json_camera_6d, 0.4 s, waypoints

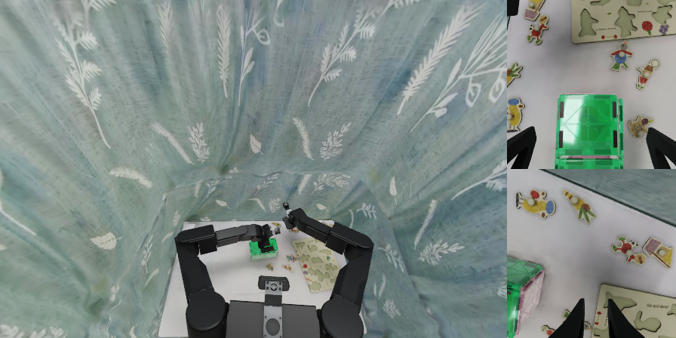R 210 324 1236, -7 52 85, 92 -29 25, 19. L 94 395 1166, 54 49 69, 13 76 -64, 91. Camera 1300, 0 -65 -76
{"right": {"position": [0.210, 0.324, 1.236], "rotation": [-0.380, -0.804, 0.458, 0.922, -0.292, 0.253], "gripper": 0.019}, "left": {"position": [0.094, 0.395, 1.166], "rotation": [0.831, -0.436, -0.345, 0.132, 0.757, -0.640], "gripper": 0.091}}

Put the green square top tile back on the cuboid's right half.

{"done": true}
